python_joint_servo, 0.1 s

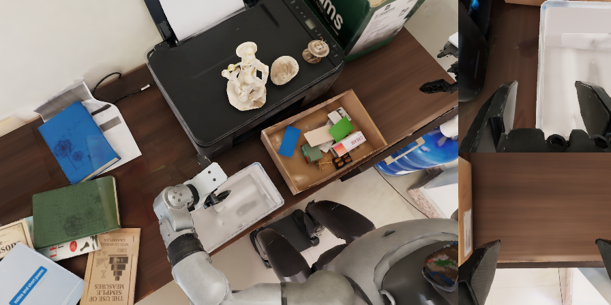R joints -83 -94 74 23 68 66 34, 280 -374 173, 37 -4 -93, 11 -99 8, 81. L joints -58 75 -69 32 -49 -14 -72, 286 198 87, 7 -68 -73, -99 -12 1, 48. Camera 165 225 763, 26 -11 -96, -42 -91 -1
right.servo_j([-1.456, -1.648, 1.291, 0.405, 1.188, 1.144, 0.599])
right.gripper.move(0.081)
left.servo_j([-1.010, 1.312, -1.196, 0.567, -0.849, -0.251, -1.264])
left.gripper.move(0.048)

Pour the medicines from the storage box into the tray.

left.servo_j([-1.038, 1.359, -1.183, 0.522, -0.868, -0.217, -1.293])
left.gripper.move(0.049)
